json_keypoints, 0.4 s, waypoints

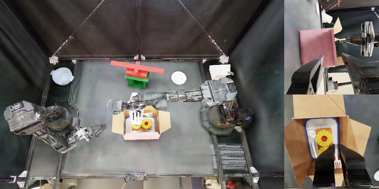R -21 30 176, 7 19 -98, 100 1 7, 4. L -70 186 116, 48 -88 -4, -1 -5 100, 39. Camera -308 4 1033, 42 -2 -91, -2 -100 1
{"right": {"points": [-28.7, 7.5, 293.3, -33.0, 29.8, 174.8, -8.9, 30.0, 176.4]}, "left": {"points": [-127.4, 290.9, 119.8, -70.6, 184.2, 144.9, -69.8, 187.0, 86.1]}}

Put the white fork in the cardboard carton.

{"right": {"points": [-28.4, 8.4, 287.6, -30.3, 29.3, 169.1, -10.4, 29.5, 170.5]}, "left": {"points": [-125.0, 290.4, 120.1, -68.0, 183.7, 145.4, -67.1, 186.6, 85.9]}}
